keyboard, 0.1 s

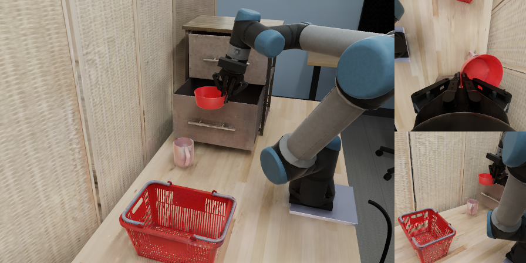R 101 454 1123, -21 98 6, -94 -22 26, 5. Camera 752, 0 46 89, 100 0 0

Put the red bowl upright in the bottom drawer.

> d6 r5 w26 x4
